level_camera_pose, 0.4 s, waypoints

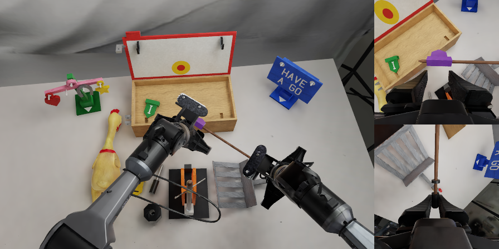R 237 735 201, 17 94 30, 55 -34 76, 14. L 7 736 326, 24 87 42, 82 4 -57, 46. Camera 899, 0 90 43, 100 0 0
R559684300517594530555466576014 L502684331524587542582504443046

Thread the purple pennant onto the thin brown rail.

R559684300517594530555466576000 L501682330524588542582504443046
